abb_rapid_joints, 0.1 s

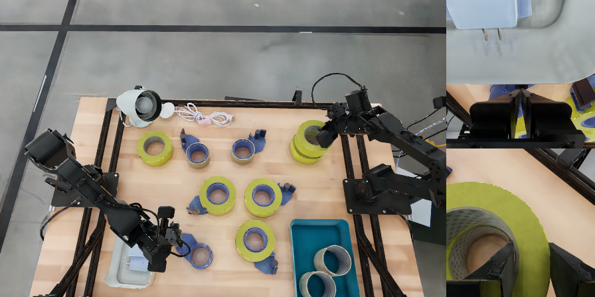R joints -62 58 30 -29 -10 -15, 214 -321 109, 41 39 -82, 69 -72 0, 26. L joints -38 92 48 -24 -14 -33, -182 175 62, -4 -42 -90, 100 -6 -1, 0. Camera -305 20 1040, 42 1 -91, 2 -100 0
T_ROB_R: MoveAbsJ [-62.2,57.7,30.1,-29.2,-9.5,-14.8], vmax, fine, tool0;
T_ROB_R: g_MoveTo 25.8;
T_ROB_L: MoveAbsJ [-38.3,92.2,48.1,-23.8,-13.8,-33.4], vmax, fine, tool0;
T_ROB_L: g_MoveTo 0.0;

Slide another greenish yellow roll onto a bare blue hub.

T_ROB_R: MoveAbsJ [-62.4,57.2,30.7,-29.9,-9.8,-15.0], vmax, fine, tool0;
T_ROB_R: g_MoveTo 0.0;
T_ROB_L: MoveAbsJ [-38.0,93.1,48.5,-24.9,-13.1,-33.0], vmax, fine, tool0;
